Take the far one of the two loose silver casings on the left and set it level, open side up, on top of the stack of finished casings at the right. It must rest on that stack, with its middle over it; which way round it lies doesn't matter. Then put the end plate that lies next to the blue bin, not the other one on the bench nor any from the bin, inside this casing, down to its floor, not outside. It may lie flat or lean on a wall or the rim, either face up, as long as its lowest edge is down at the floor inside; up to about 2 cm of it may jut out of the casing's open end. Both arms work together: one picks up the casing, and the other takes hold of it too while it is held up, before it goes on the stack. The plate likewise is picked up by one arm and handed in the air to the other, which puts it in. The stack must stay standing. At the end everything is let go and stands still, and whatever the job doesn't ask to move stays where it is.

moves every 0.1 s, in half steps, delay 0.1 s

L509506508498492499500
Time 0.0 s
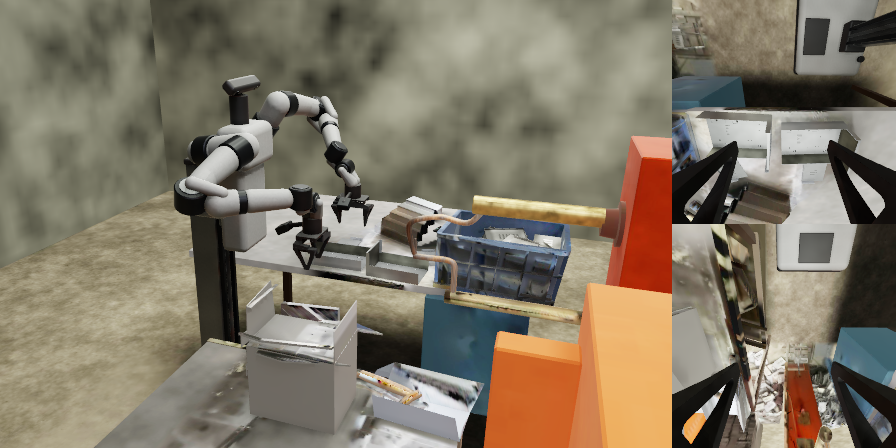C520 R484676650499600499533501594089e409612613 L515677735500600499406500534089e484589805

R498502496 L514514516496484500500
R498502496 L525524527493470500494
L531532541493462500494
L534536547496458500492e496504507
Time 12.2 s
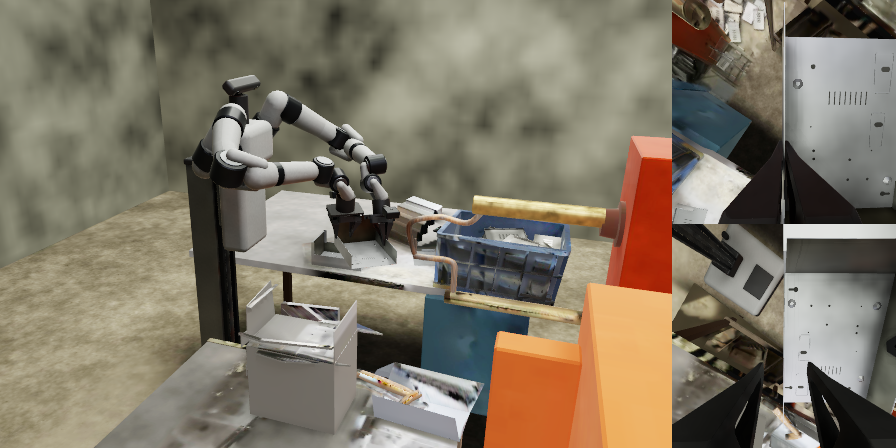C520 R507665675494598520596500527042e433596619 L540676685509594467403500474002e504609771

hold
hold
R501514498500502500494
R499528497500502500494
R498536496500500500492
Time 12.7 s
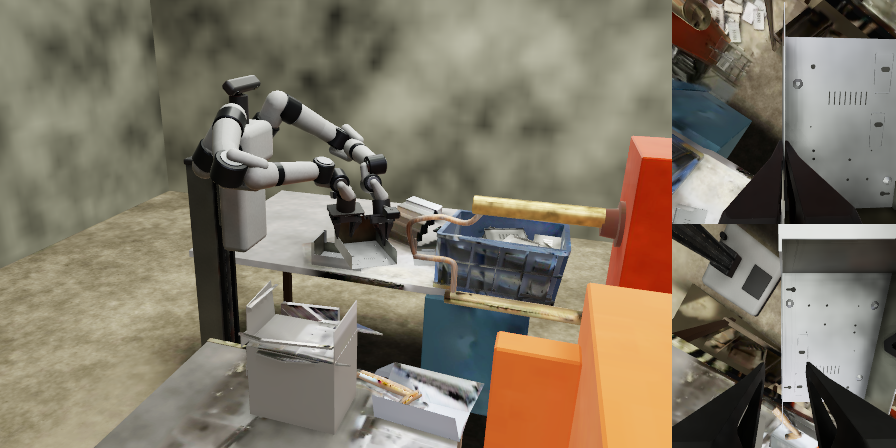C520 R508665675495598520597500526038e433596619 L540676685509594467403500474002e504609770

R495536497
R497528498
R497522501
R497516501
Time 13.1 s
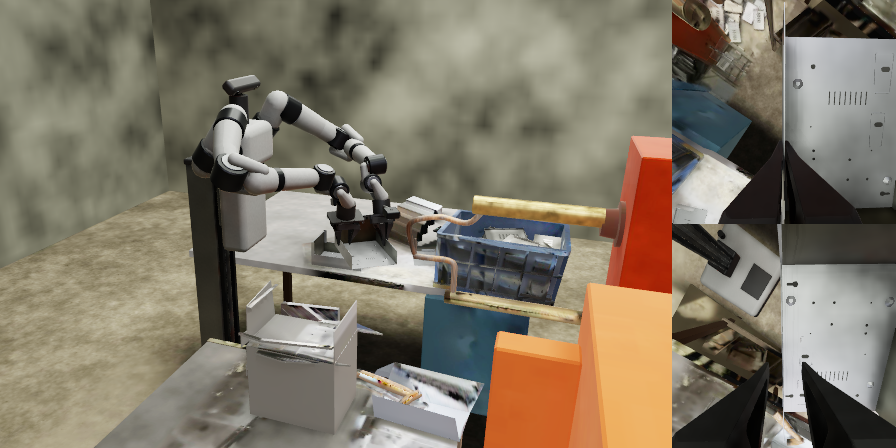C520 R507670674495598520597500525031e433599619 L540676685509594467403500474002e504609770

R497514501
R500514500
R498516499500500500500
R496516500
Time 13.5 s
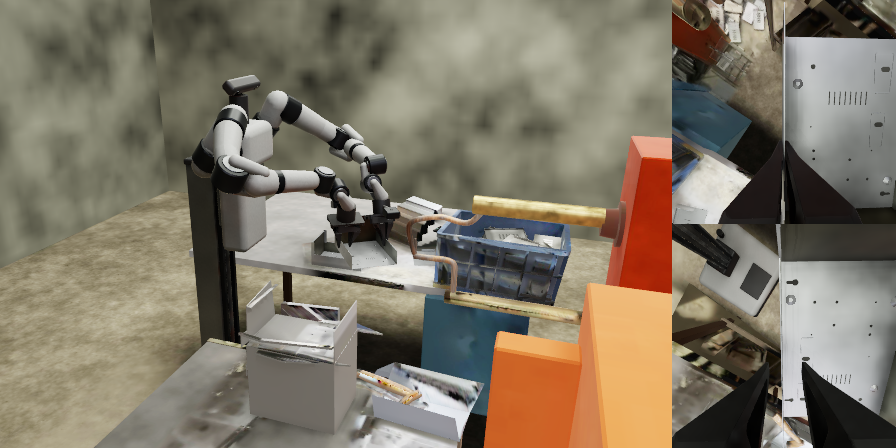C520 R508672674495598520597500525031e434600619 L540676685509594467403500474002e504609770

R496516500
R497514498
R498510499498500499469
R497506501498498499469
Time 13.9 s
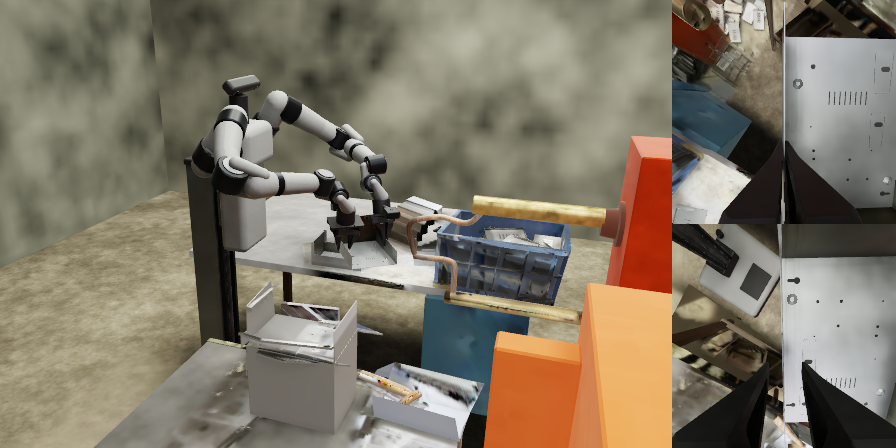C520 R507674674495598520597499525017e434601619 L540676685509594467403500474002e504609770

R496506502500498500483
hold
hold
hold
hold
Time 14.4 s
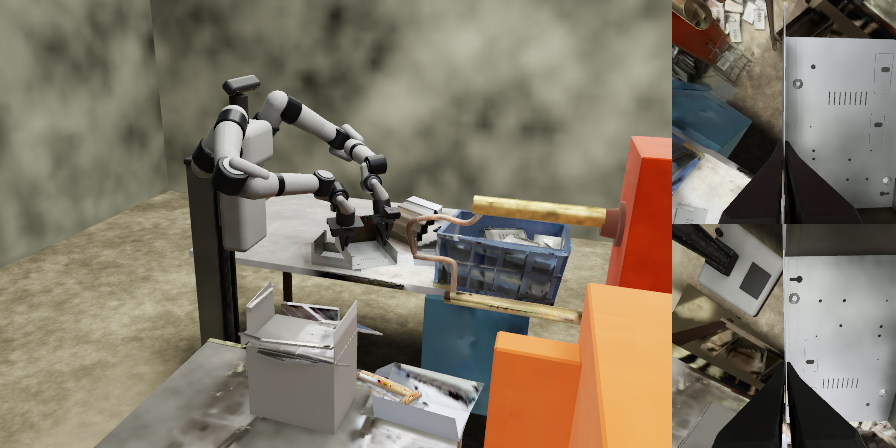C520 R507675674495598520597499525002e434601619 L540676685509594467403500474002e504609770

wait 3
L500500500500500500532
L500500500500500500532
L499500502500500500524
R508492495 L498502503500500500505
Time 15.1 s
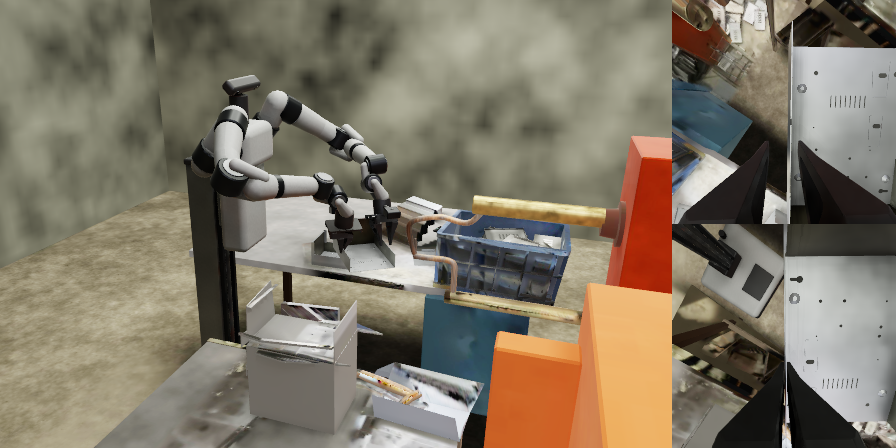C520 R506677674493598521597501525002e433602619 L541676685509594467403500474031e504609770

R509488496 L498504503
R507490497 L499504502
R504494500 L499504502
L500484500
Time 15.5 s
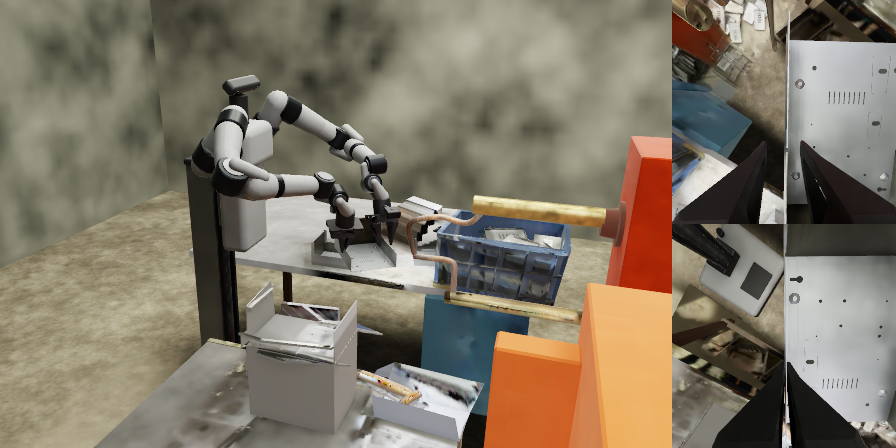C520 R507676673495598520597500525002e434601619 L540676685509594467403500474033e504609770

L503464499
L510440506
L515424509
L513442510
